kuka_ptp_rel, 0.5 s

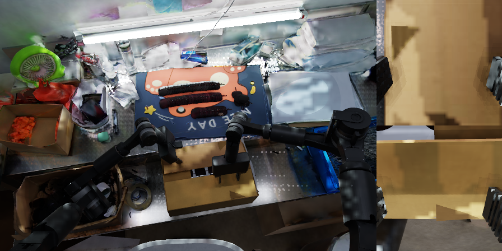R joints -7 78 -12 -80 100 83 59, 386 -182 201, -27 -2 -96, 13 -99 -1, 73. L joints -126 -94 144 -88 -44 91 18, 507 35 189, -7 -42 -91, -98 -13 14, 73. Camera 53 -19 1314, 47 0 -88, -2 -100 -2

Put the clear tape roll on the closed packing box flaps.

R: PTP_REL {A1 -4.21, A2 -12.01, A3 11.92, A4 -2.99, A5 -6.83, A6 7.40, A7 -9.54}
R: GRIP(72.3)
L: PTP_REL {A1 -0.02, A2 0.01, A3 -0.03, A4 0.02, A5 -0.09, A6 -0.03, A7 0.22}
L: GRIP(72.1)
